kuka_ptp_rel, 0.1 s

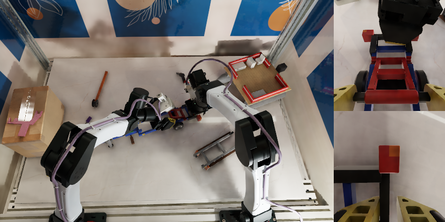R joints 20 123 94 -47 1 0, 436 -144 38, 23 8 -97, 35 -94 0, 16. L joints -30 117 69 9 33 24, 399 -34 78, 30 -79 -53, -94 -35 0, 67. Camera -37 -10 905, 48 -1 -88, -2 -100 0

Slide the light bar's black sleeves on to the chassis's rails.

R: PTP_REL {A1 0.01, A2 -0.93, A3 0.75, A4 -1.78, A5 0.03, A6 0.00}
R: GRIP(15.5)
L: PTP_REL {A1 0.00, A2 0.00, A3 0.06, A4 -0.12, A5 0.00, A6 0.02}
L: GRIP(26.7)
